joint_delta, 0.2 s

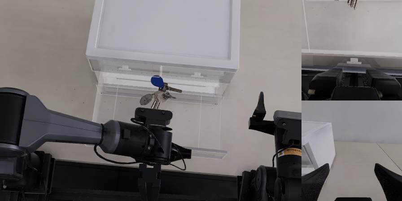R joints 7 0 1 -4 18 1, 180 -305 193, 97 -4 -25, -3 -100 6, 99. L joints -90 100 -65 9 60 -91, 50 -16 112, 13 2 -99, 0 -100 -2, 28. Camera -131 -27 978, 34 3 -94, 9 -100 0

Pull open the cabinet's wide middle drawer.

L494506500455508523489
